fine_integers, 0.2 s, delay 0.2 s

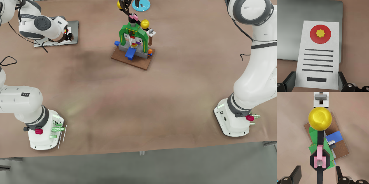R 455 4 369, 0 0 -100, -66 75 0, 63. L 515 448 93, 47 6 -88, 12 -99 0, 72. Camera -315 14 1057, 41 -2 -91, -6 -100 -1
45533,384,36948,-11012,29394,-23,6262,51500,44772,9347,-30122,-1764,-7510,7246

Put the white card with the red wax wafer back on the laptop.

45527,386,36957,-11013,29408,-11,6243,53243,48185,4117,-30028,-2361,-7502,7188
